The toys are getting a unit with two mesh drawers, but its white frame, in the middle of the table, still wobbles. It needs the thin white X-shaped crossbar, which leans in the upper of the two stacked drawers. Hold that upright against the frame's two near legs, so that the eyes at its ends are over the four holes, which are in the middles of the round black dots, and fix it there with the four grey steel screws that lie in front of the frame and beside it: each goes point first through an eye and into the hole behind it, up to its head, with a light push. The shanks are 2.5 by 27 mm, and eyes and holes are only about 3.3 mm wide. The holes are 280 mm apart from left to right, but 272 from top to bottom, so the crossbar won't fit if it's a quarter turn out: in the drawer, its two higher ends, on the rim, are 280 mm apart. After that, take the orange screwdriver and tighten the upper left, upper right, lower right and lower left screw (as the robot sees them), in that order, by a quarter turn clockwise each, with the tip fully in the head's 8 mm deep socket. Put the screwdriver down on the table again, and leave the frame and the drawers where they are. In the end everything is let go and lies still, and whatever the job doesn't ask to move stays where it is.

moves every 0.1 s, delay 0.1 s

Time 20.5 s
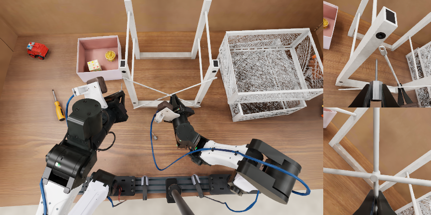C571 R514683330480507598570431519004 L474645313525546585587451501012

R500506507 L502498506
R500507508 L501496507
R500507509 L501496508
R499508509 L500498508
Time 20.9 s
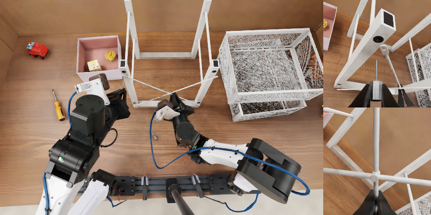C571 R514682332481506598570431518004 L475645315525546585587451501012

R498508509 L500497508
R498508507 L500496505
R498508505 L500496502
R498508504 L501496500
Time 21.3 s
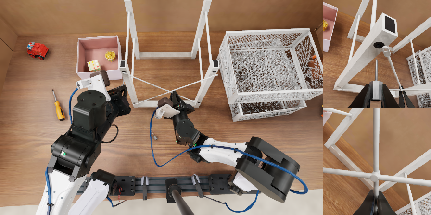C571 R514682333482507598571431518004 L475645317524546586587451502012

R498508504 L500496500
R498508504 L500496500
R499506503 L501496500
R499502502 L501497500
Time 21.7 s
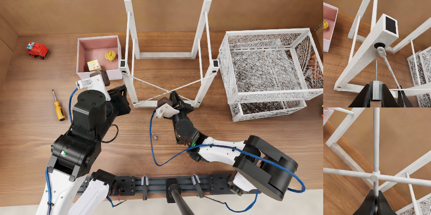C571 R514684334481508598570431519004 L474645318524546586587451502012

hold
hold
hold
hold
